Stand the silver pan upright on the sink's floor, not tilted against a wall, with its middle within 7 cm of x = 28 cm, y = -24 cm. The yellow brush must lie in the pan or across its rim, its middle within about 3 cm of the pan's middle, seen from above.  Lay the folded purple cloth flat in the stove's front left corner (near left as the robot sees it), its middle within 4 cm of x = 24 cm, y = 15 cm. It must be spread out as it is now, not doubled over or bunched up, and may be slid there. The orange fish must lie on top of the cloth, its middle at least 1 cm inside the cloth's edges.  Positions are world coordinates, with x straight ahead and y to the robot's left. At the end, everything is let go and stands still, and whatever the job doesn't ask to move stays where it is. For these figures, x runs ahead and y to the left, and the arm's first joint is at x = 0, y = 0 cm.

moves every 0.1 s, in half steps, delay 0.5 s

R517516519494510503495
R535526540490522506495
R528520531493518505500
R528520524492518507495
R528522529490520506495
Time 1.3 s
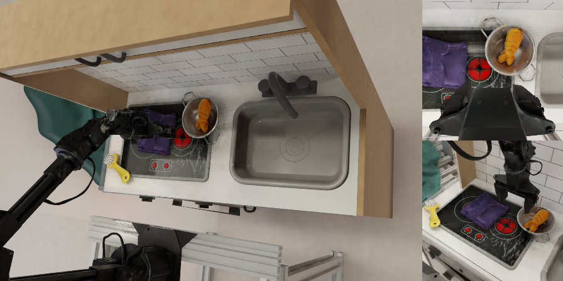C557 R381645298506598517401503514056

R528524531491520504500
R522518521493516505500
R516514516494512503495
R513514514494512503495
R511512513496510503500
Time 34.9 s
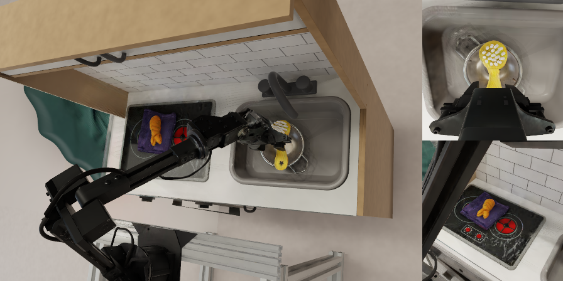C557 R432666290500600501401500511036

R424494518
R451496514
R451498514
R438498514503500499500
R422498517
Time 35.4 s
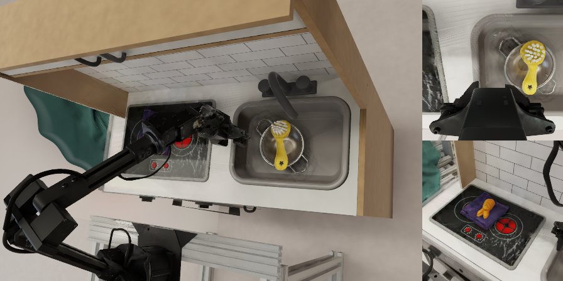C557 R414661293500600499401500514036

R449498513
R450498512503498499500
R436498513
R422498517503498499500
R448498512
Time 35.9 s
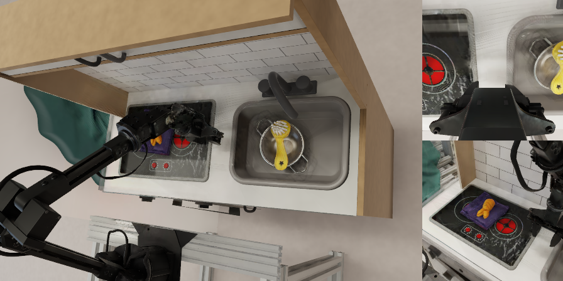C557 R399660296500600499401500516036

R449498511503498499496
R436498513
R422498517503498499500
R447500510
R450498512
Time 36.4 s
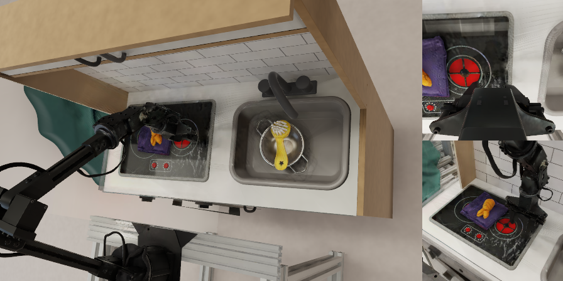C557 R385660298501600498401501516036

R436498513503502499500
R421500516
R446500511
R451500510502498501500
R444504511
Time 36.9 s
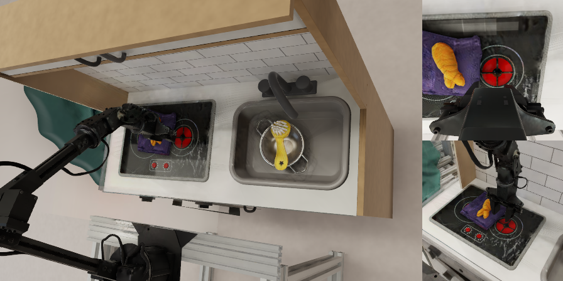C557 R372660300501600498402501518033

R440506510
R446506507
R467506502
R471508503
R473510503500502500500
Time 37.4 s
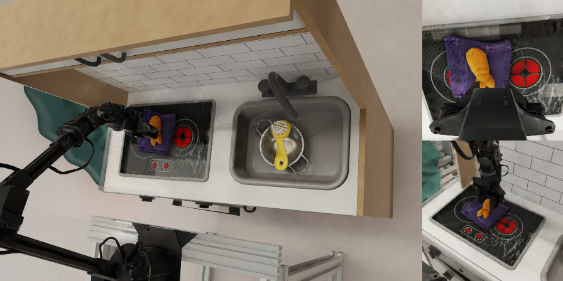C557 R359659303501600502402501522033

R476510503
R478510502
R480508503
R480508503
R480508503
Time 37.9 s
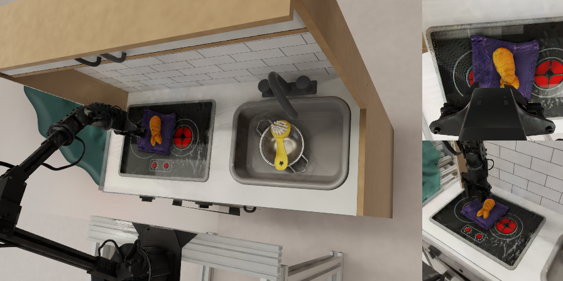C557 R350660305501600502402500521033

R480508503
R486506501
R492504502
R495502502
R495502502
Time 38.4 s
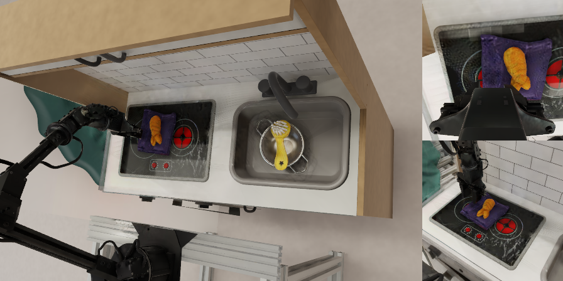C557 R346661305501600501402501522033

R495502502
R495502502
R496502500
hold
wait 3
R502514501
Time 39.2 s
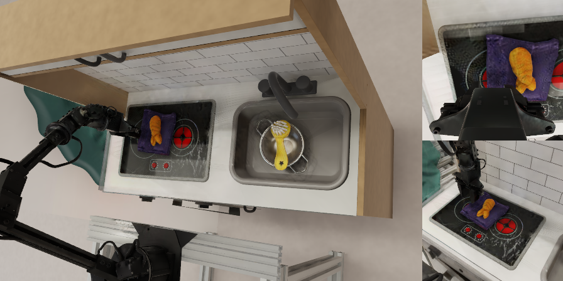C557 R345662305501600501402501521033

R504524502
R504526500
R506520501
R506518501
R506518501
R506516501
R504514500
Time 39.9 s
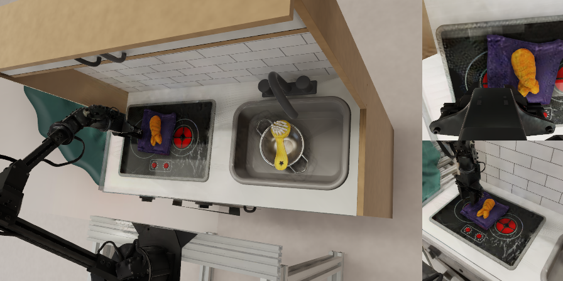C557 R344665306501600501402501521033

R504508500500502500467
R506504501500502500467
R504504500498500499481
R503504499498500499492
R503502499500500500492
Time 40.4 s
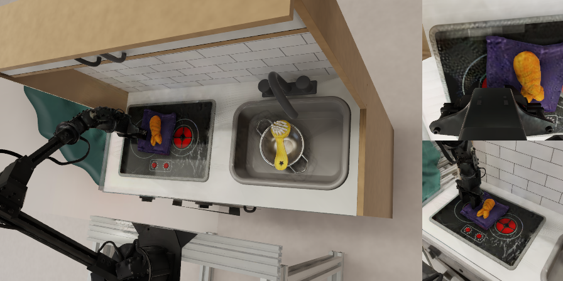C557 R344669306501600501402501521033

R504502497500500500492
R504498497
R503494499
R503494499
R502496501
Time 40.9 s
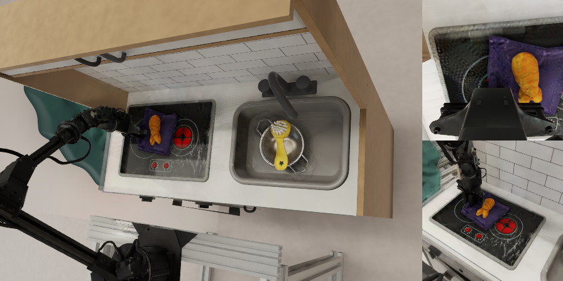C557 R345669306501600501402501522009

R502496501
R502496501
hold
R501496503
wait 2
R477500504
R454500505
R436500497
R421502482
R438504480497494501492
R453502465
R457502445
R467502452
R477502451
R484500450
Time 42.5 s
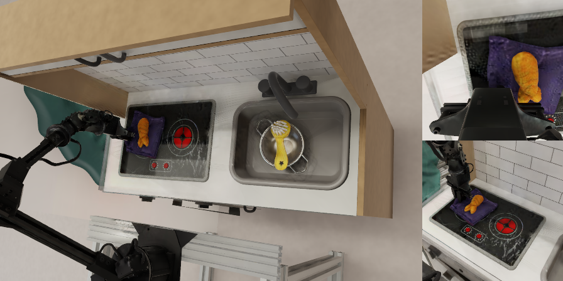C557 R334668306501600502403500523009

R491502463498498499514
R492502482498498499514
R495502493500500500510
R497502496
R497500496
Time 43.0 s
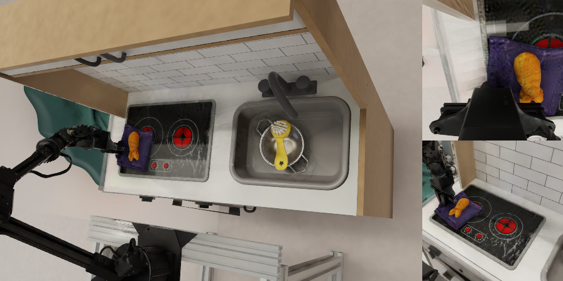C557 R327669297501600501402500522009

R497500496
R497470496
R497442496
R514424492500498500515
R531418489504498502515
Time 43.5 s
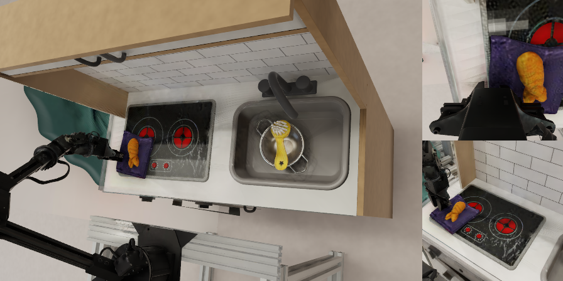C557 R326669294501600501402501522021

R530446491502500501516
R523474496500502500509
R517488498
R518490496
R515488497
R515488497
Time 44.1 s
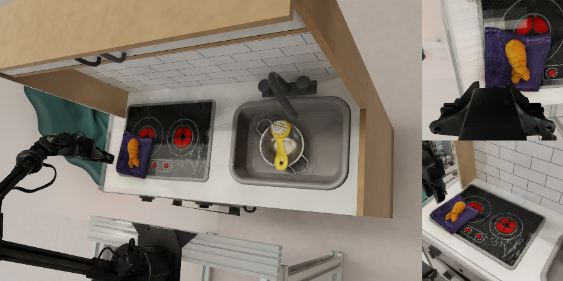C557 R329656291501600501402501522037

R513490498
R509494500
R504496500
R504496500
R504496502
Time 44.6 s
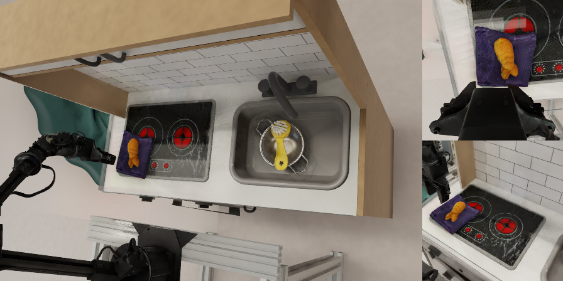C557 R332653289501600501403501523043

R504496502
hold
hold
hold
hold
hold
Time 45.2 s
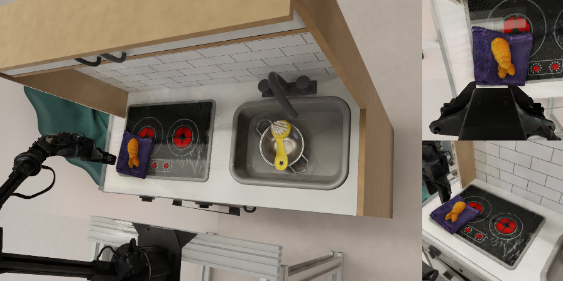C557 R334652289501600500403501523043

hold
hold
hold
hold
hold
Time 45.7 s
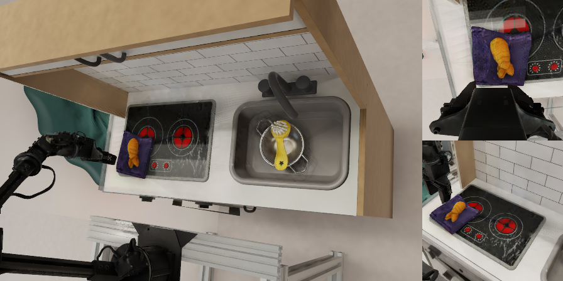C557 R334652289501600500403501523043

hold
hold
hold
hold
hold
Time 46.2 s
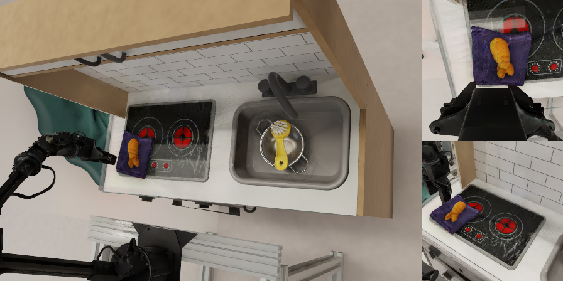C557 R334652289501600500403501523043

done
